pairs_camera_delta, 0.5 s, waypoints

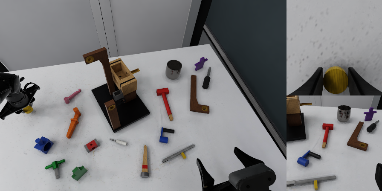R 201 166 463, -24 -52 82, 96 -24 13, 104. L -482 47 713, -31 38 87, 52 -70 49, 30. Camera 646, 0 -58 -81

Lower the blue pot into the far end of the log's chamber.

R: position x=-138 y=-115 z=-57 rotation rx=-5.1 ry=-9.7 rz=-18.5 grip=-71 | L: position x=+22 y=-47 z=-138 rotation rx=+13.5 ry=+3.6 rz=+16.1 grip=-30
